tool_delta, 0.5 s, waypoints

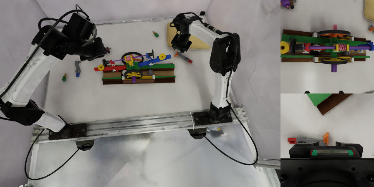R 222 810 595, -1 99 12, -85 -7 53, 37. L -171 559 405, 30 84 45, 93 -36 7, 30. Camera 885, -1 93 36, 100 2 0

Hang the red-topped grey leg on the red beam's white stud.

R502496505500503502501 L500500500500500500501
